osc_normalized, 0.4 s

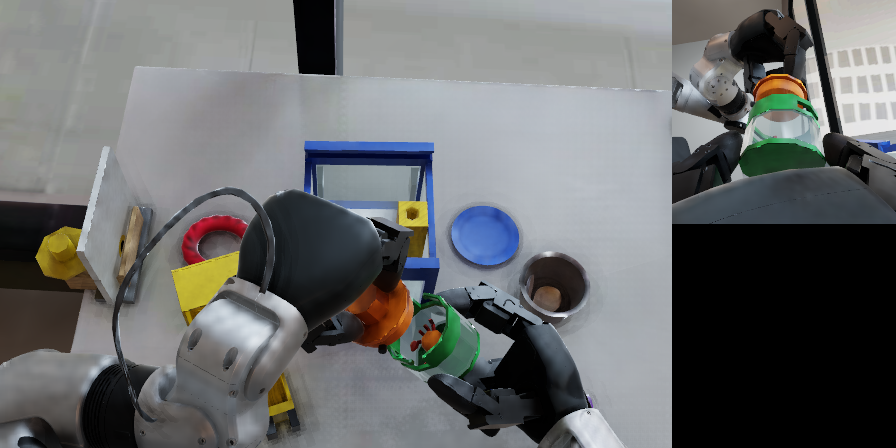R 239 -73 166, 11 89 45, 99 -4 -16, 57, tips -19 51 130, -21 118 124, -50 42 51. L 247 -12 224, 17 -26 -95, 72 -63 30, 25, tips -6 59 121, -2 94 123, 41 35 57. Camera 6 4 773, 49 1 -87, 1 -100 -1

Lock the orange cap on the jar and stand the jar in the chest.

[0.000, 0.000, 0.000, 0.000, 0.000, 0.000, 0.24, 0.000, 0.000, 0.000, 0.000, 0.000, 0.000, 0.000, 0.000, 0.000, -0.016, -0.063, -0.057, -0.013, 0.017, -0.002, 1.00, 0.000, 0.000, 0.000, 0.000, 0.000, 0.000, 0.000, 0.000, 0.000]
